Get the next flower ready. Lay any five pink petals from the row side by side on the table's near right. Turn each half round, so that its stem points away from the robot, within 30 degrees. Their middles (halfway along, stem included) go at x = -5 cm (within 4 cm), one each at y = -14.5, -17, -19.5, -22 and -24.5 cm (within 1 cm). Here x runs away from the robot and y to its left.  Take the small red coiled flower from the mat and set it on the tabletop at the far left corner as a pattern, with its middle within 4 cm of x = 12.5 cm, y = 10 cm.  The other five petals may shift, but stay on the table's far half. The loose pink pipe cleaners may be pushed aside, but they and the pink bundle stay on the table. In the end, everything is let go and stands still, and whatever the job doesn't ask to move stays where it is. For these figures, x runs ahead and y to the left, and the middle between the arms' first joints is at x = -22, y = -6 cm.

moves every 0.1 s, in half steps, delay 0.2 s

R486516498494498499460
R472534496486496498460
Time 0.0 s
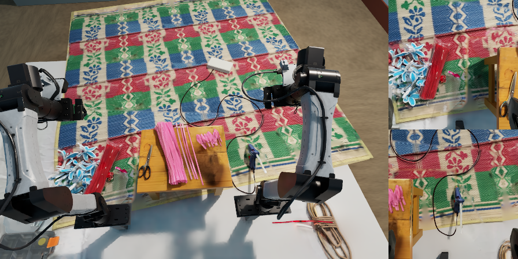C560 R573655368497588548600499508098 L395659355496589546600500508098

R457558492478494499460
R449572491474494499460
R451576490472496498462
R453574492472498496481
R455574492474498497495
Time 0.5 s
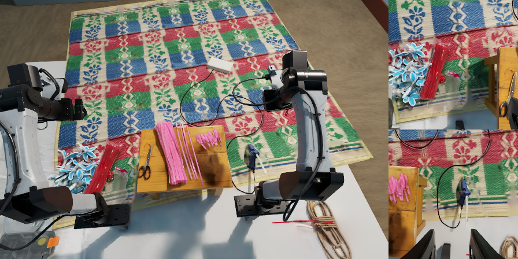C560 R565663367495592539599500515023 L395659355496589546600500508098

R455574492474498497500
R455576490474498495500
R455576490474498495500
R455576490474498495500
R457576488474498495500
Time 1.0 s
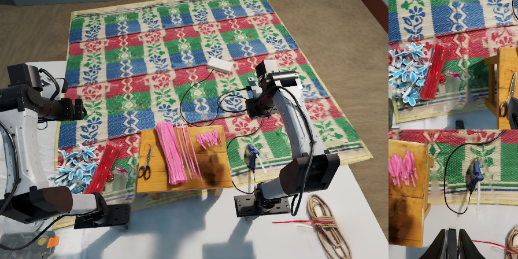C560 R555677366495597522598500520012 L395659355496589546600500508098

R457578488476498495500
R457576486477498493500
R457578486477498493500
R457578486475498493500
R462578485475498493500
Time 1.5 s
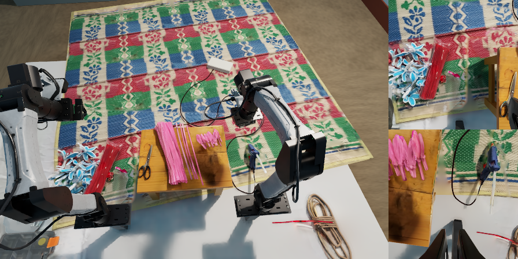C560 R545693365497600507597501525012 L395659355496589546600500508098

R460580485475498493500
R460580483477496493500
R462574481476496495500
R474554480482498496500
R480544481484500496500
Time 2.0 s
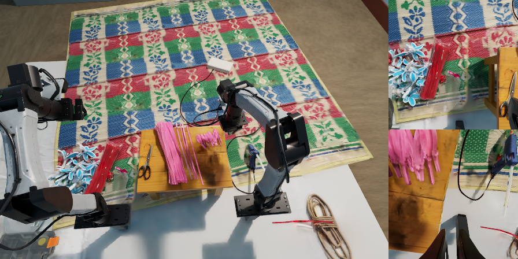C560 R537708365502600494596500529012 L395659355496589546600500508098

R483538480486500496500
R483540478484500496500
R487540476482500496500
R491532477484500496500
R493526477484500496500
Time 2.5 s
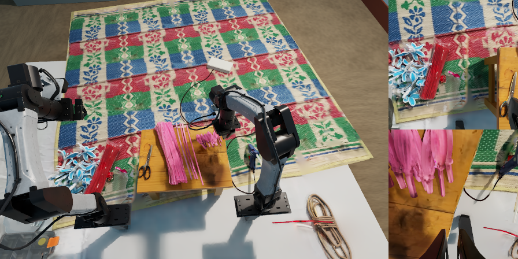C560 R532717365504599489595500531012 L395659355496589546600500508098

R493522477486500496500
R493522477486500496500
R493522477486500496500
R493520477486500496500
R495514477486500496500
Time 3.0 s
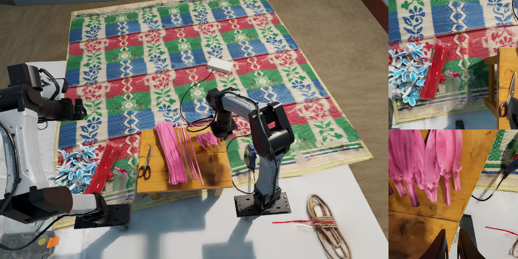C560 R531721365505599486595500531012 L395659355496589546600500508098

R499508478488500498500
R499504480490500499500
R501502480490500499500
R501502480490500497500
R503502478490500497500
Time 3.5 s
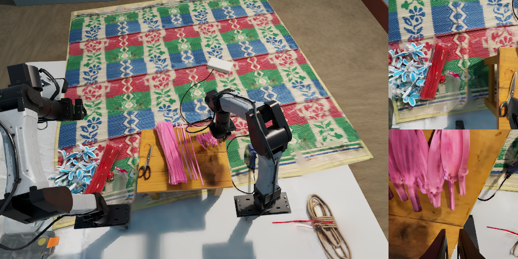C560 R530723364505599484595501531012 L395659355496589546600500508098

R503500480490500497500
R504500482492500497500
R504500486494500497500
R503500490
R503500494
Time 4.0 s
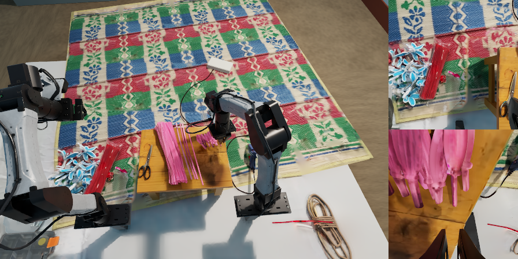C560 R530723363505598481595501532012 L395659355496589546600500508098

hold
hold
hold
hold
hold
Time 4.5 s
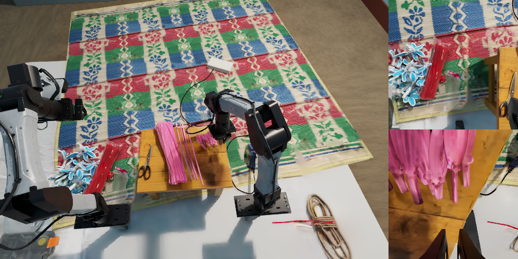C560 R530723362506598480595501532012 L395659355496589546600500508098

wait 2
R499508506498500500500
R501516508496500497500
R501522510494498497500
R500516512
R500510516498498500500
R497508522
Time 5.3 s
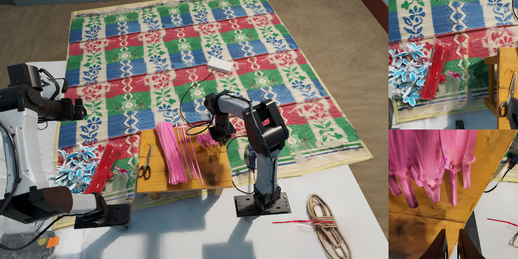C560 R530726361508597476595500532012 L395659355496589546600500508098

R497510522500498502500
R499514520498496500500
R499510520
R499504520
R500500518
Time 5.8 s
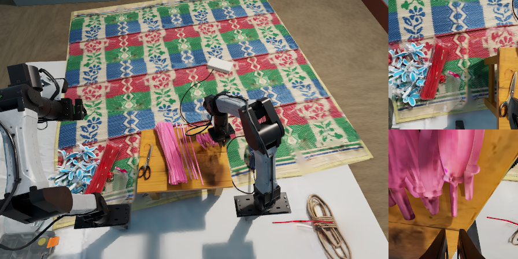C560 R530729361509596474595500532012 L395659355496589546600500508098

R500498518
R500498518
R500498518
R500498514
R501500508
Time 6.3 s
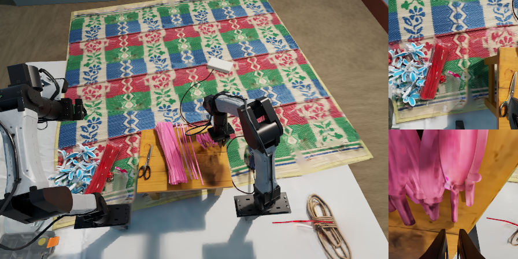C560 R530730362509596474595500533012 L395659355496589546600500508098

R502500502
hold
hold
hold
R502506500498502500500
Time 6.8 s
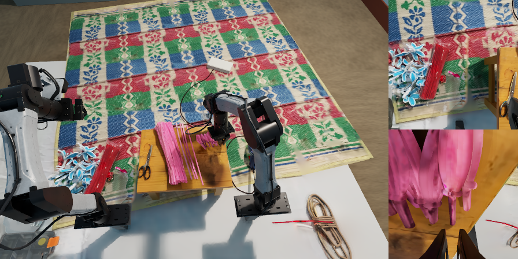C560 R530729363509596474594500533012 L395659355496589546600500508098

R504512501496502499500
R504512501
R502512502496500499500
R499510504
R497514504496500499500
R500516502496500497500
R498514500
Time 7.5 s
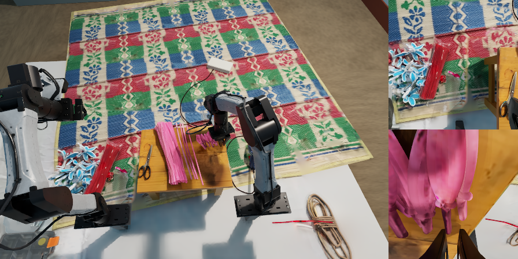C560 R531732364510595472594500533012 L395659355496589546600500508098

R498508498
R498508500
R498508500
R498508498
R498508498
R498508500
R500508500
R500508500
R500508500498500500495
R500508500498500500495
R498508500498500500495
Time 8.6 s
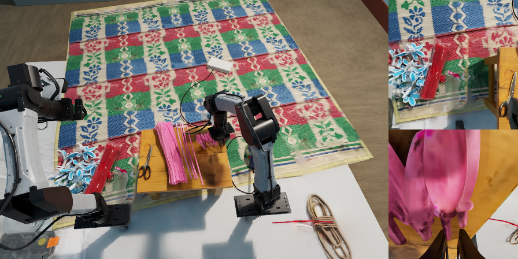C560 R531733364511595470594500533010 L395659355496589546600500508098

R496508497500500502495
R496508497
R496508497
R496508497
R496496497503500504508
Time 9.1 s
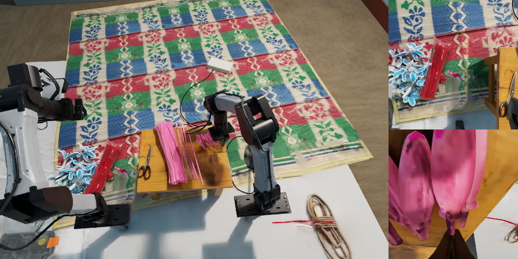C560 R531733364512595470594499533003 L395659355496589546600500508098

R496482497507502507500
R497454494515502508500
R500426488525500511500
R499428490523500509500
R496440497517502508500
R496466499510502503500
R499482494
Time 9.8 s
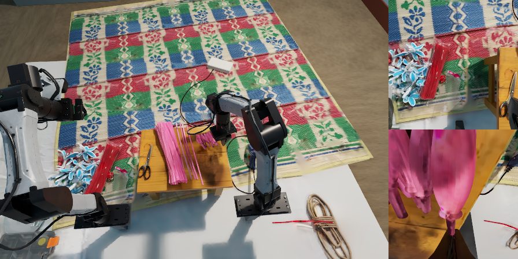C560 R532727363508597478594500533003 L395659355496589546600500508098

R499482494
R499482494
R499482494
R501484496
R501486496
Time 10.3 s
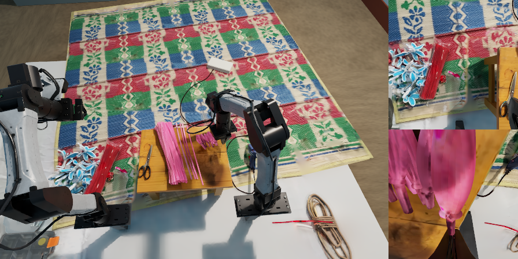C560 R531725363507598480595500532003 L395659355496589546600500508098

R503494494
R503498494
hold
hold
hold
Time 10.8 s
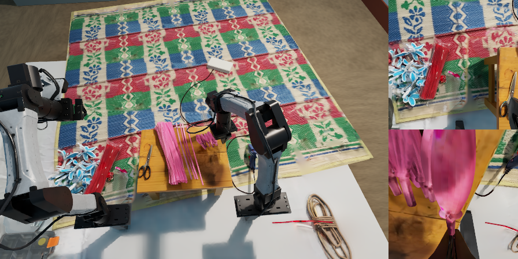C560 R531723363506598481595500532003 L395659355496589546600500508098

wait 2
R490498487510486497500
R477498473521472493500
R470496464529462492500
R467496473537458493500
R480500497525432497500
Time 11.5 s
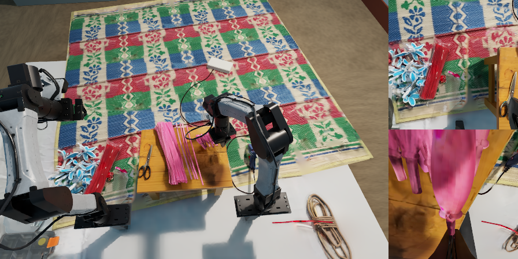C560 R529723357510598484592497540003 L395659355496589546600500508098

R492504517510406501500
R496504530498382502500
R499506524492368503500
R499506520488358502500
R500506518486354502500
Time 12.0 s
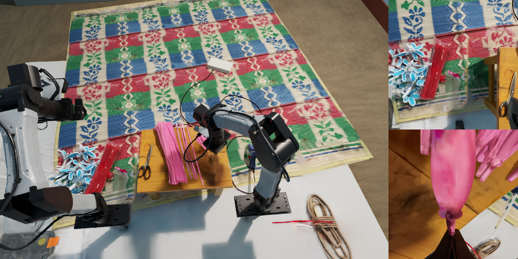C560 R525722353514599498561493579003 L395659355496589546600500508098

R500506516484352502500
R500506514484352500500
R500506512482352500500
R500506512482350502500
R500506512482350502500
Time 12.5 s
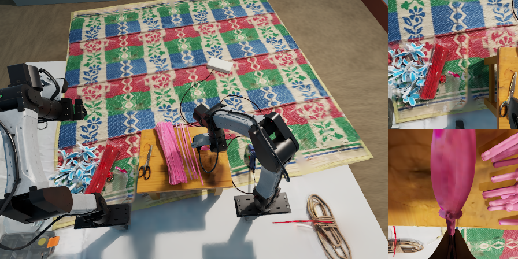C560 R524722353514599499481504598003 L395659355496589546600500508098

R500506512482350502500
R493510495497378496500
R486512480511404493500
R482520469525426493500
R475522475533440496500
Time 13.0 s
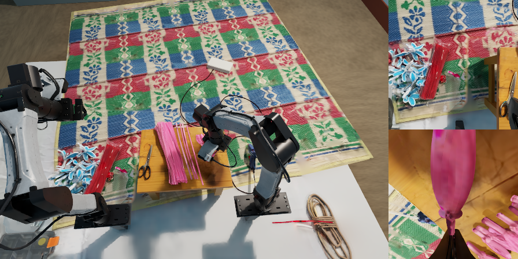C560 R524723352514599501416512552003 L395659355496589546600500508098

R482518496529462498500
R483520506526472499500
R483518510526476501500
R484520502524476501500
R486516502520478501500
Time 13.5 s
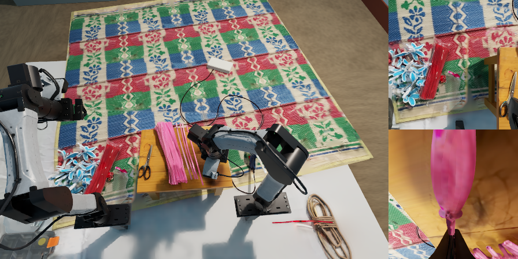C560 R522727343514597518403510524003 L395659355496589546600500508098

R485510510518484502500
R488510515514490502500
R490514515510494501500
R492516515506496501500
R494520513
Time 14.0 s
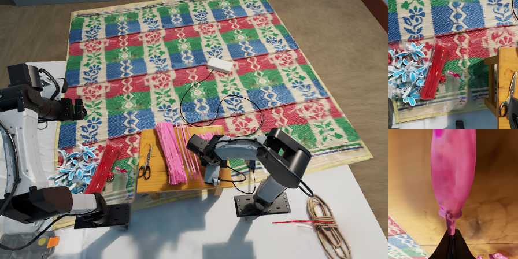C560 R521730341512595527401508515003 L395659355496589546600500508098

R497522510
R499520508
R501518508
R501514508
R501514506
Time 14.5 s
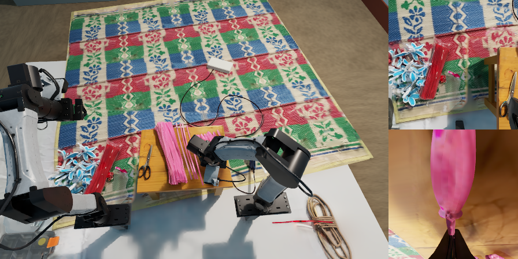C560 R520731342510595529401506514003 L395659355496589546600500508098

R503514506
R503514506
R503510504
R501506504
hold
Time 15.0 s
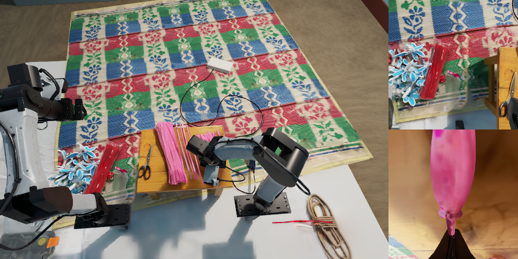C560 R520732342511595529401507513003 L395659355496589546600500508098

hold
hold
hold
hold
R502502498500500500514
R502502498500500500509
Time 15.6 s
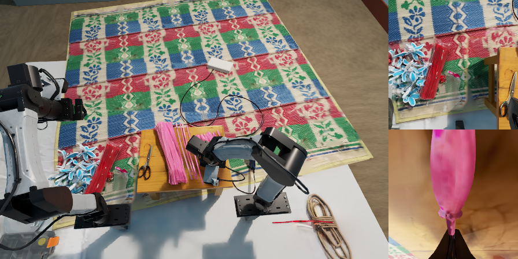C560 R520733343511595530401507512003 L395659355496589546600500508098

hold
R499502496
R499502496
R499502496
R501502496
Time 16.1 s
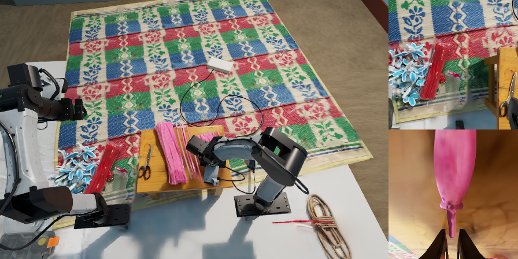C560 R520733343511594531401508513012 L395659355496589546600500508098

R501488496
R501474496
R503464510490514501500
R505454527482530502500
R502448545477542505500
R506458545473548505500
R518474533467546502500
R523480527466546502500
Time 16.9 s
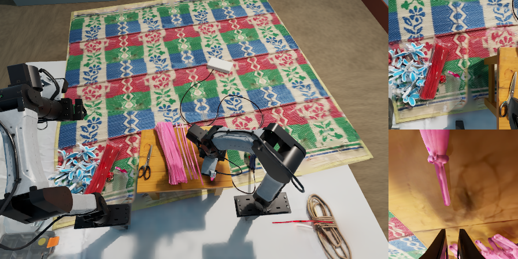C560 R520727349513597522404507525012 L395659355496589546600500508098

R517484512481578506500
R508484499497612508500
R502486488511638508500
R497486492517654508500
R494486499523662507500
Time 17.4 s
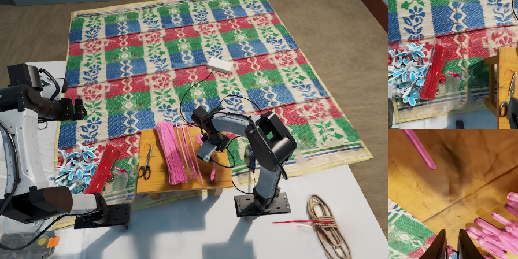C560 R524726355515599505424509564012 L395659355496589546600500508098

R494488501525666507500
R492488503525668507500
R491488505527670508500
R491488505527670508500
R491486507529672508500
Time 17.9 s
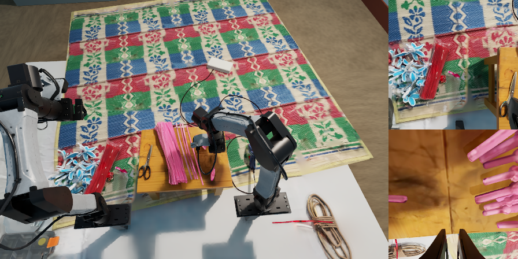C560 R525726355516599503507495600012 L395659355496589546600500508098

R497488522513640506500
R503490539497608506500
R510494550485580506500
R516494546483562506500
R512494530483544504500
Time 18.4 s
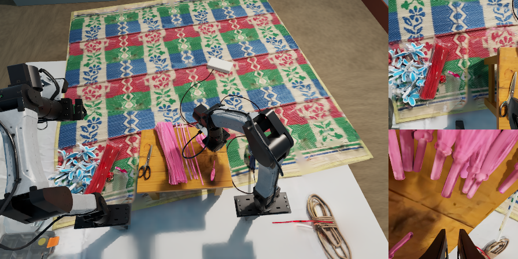C560 R526726358515599497579489561012 L395659355496589546600500508098

R508492519485532504500
R506492517487526504500
R506492517489522505500
R506492517492520503500
R506492519492518503500
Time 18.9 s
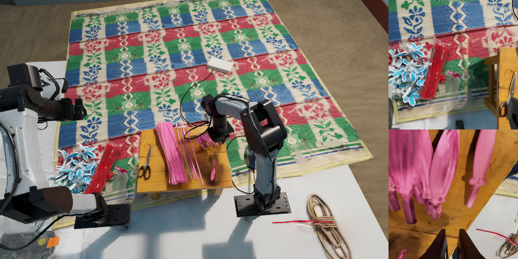C560 R530728364511598484592496540012 L395659355496589546600500508098

R506492519492518503500
R504492517494516503500
R503490510496512501500
R499486506498508500500
R497486508500506500500
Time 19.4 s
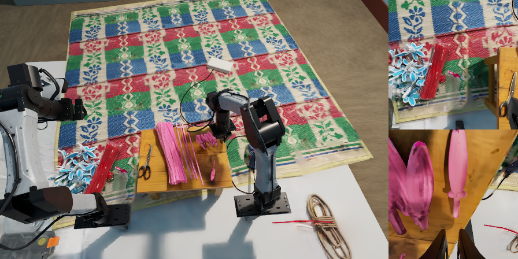C560 R532729366507597478595500531012 L395659355496589546600500508098

R497486510
R497488510
R497490508
R500496502
hold
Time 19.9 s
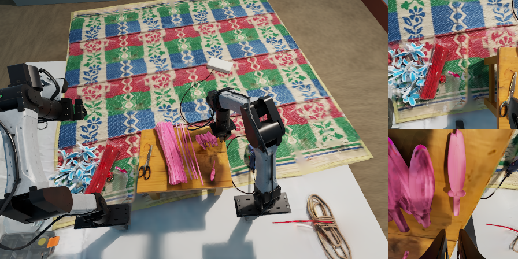C560 R531728367507597478596500530012 L395659355496589546600500508098

hold
hold
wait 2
R499508510
R498514516498500500500
R499518520
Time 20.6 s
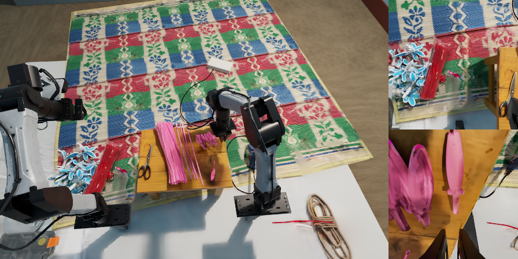C560 R531728367507597477596500528012 L395659355496589546600500508098

R500516518
R499512510
R497510508498496500500
R497514506
R497518504496496499500
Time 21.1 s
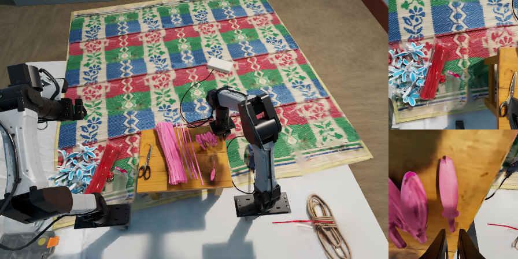C560 R531731370507597475596500527012 L395659355496589546600500508098

R500514500
R498508502
R497504504
R498504502
R498504502
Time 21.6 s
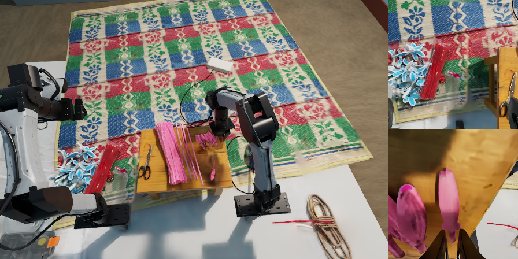C560 R531733370508596473596499527012 L395659355496589546600500508098

R500506502
R500504502
R498504502
R500504502
R500504502
R500504502
R498504502
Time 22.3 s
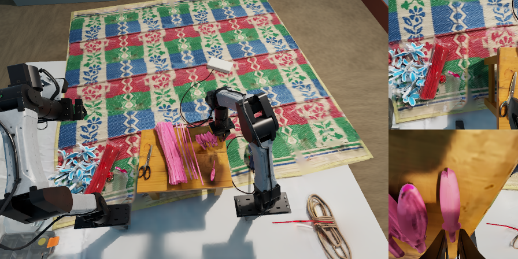C560 R531733370508596473596500528012 L395659355496589546600500508098

R498504502
R498504502
R500504502
R500504502
R498504502
R500504502500500500495
R498504502500500500495
R498504502500500500495
R496504501500500500495
R496504501
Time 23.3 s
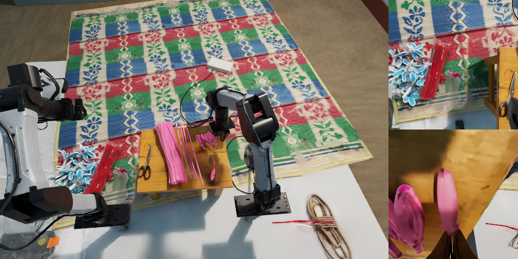C560 R532733370509596473596499528004 L395659355496589546600500508098

R496504501
R498504502
R498492502504502503508
R498482502506502503500
R499454496517502506500
R499424492527502508500
R499426492525502507500
R496434499520502505500
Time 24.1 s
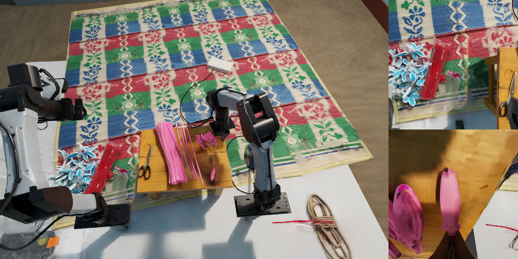C560 R532732370508597475596500528002 L395659355496589546600500508098

R498460500510500501500
R501476490
R504478488
R504478488
R503478490
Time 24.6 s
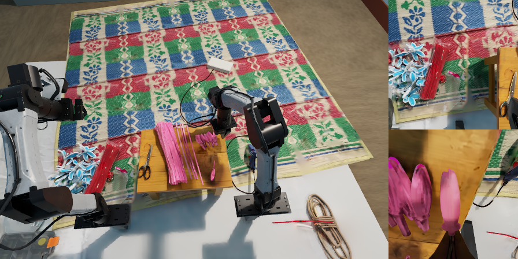C560 R531726371504599484596501528002 L395659355496589546600500508098

R503478490
R503484492
R505492495
R502498498
hold
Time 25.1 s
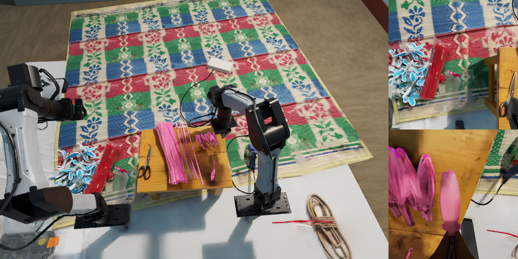C560 R531723370504599485596501528002 L395659355496589546600500508098

hold
hold
hold
R483500490506484499500
R467500477512470498500
R454498466516456498500
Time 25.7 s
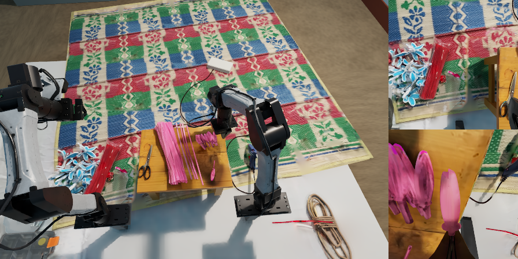C560 R532723369505599484596500528002 L395659355496589546600500508098

R450496469520448499500
R453496476524448501500
R456500478524448499500
R471500490514422502500
R483500506504394503500
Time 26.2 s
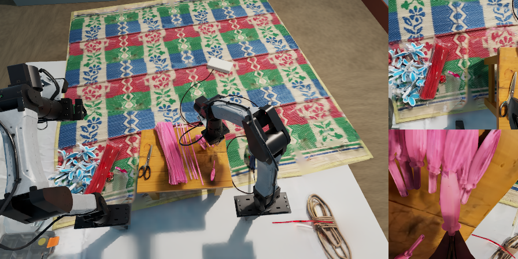C560 R523723360511599494584494554002 L395659355496589546600500508098

R494500517496372503500
R500502516492360501500
R500502514490352501500
R498502512488348500500
R499502510488346500500
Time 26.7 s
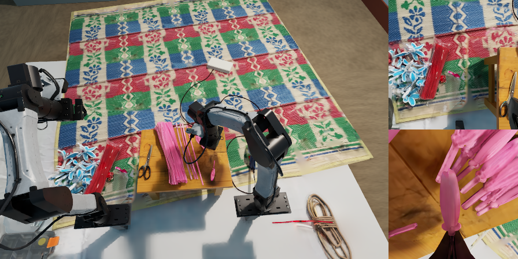C560 R519722358511599500534496594002 L395659355496589546600500508098

R499502508486346500500
R499502508486346502500
R499502508484344500500
R485504490496370499500
R471506472506396497500
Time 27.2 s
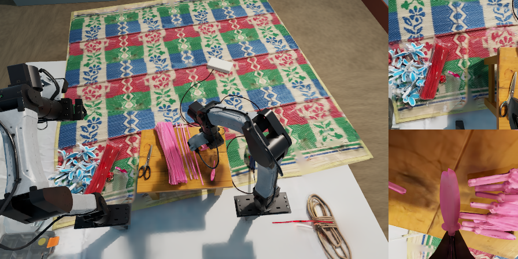C560 R518723358511599501448505585002 L395659355496589546600500508098

R461510457514418498500
R454512454520430501500
R457520460522440503500
R464524467524448503500
R470518484520462505500
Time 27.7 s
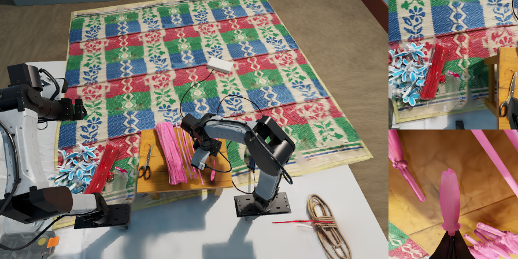C560 R514724348511599510409506540002 L395659355496589546600500508098

R471516490518468504500
R475512493516474504500
R478514487516474504500
R481514487512476504500
R485510494512482504500
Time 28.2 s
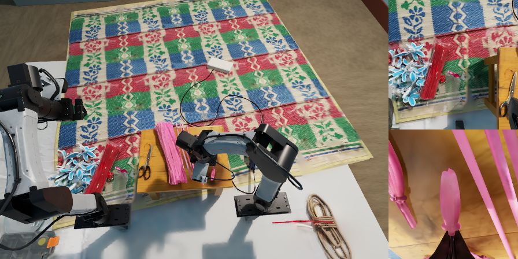C560 R510728341507597522402503518002 L395659355496589546600500508098

R486510502507488505500
R489514507505492505500
R491516507504494503500
R493520507504496503500
R495520505
